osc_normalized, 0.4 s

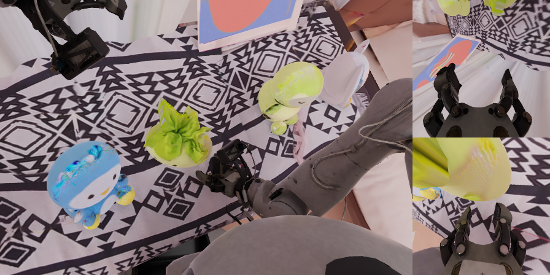R 254 -19 43, 48 60 -64, 51 -78 -36, 51. L 458 236 375, 18 -62 -77, -28 72 -64, 95. Camera 151 202 856, 22 -27 -94, -6 -96 26

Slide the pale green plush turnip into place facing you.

[0.163, 0.067, -0.053, -0.004, -0.003, 0.077, 0.16, -0.001, 0.002, -0.002, 0.000, 0.000, 0.000, -0.60]
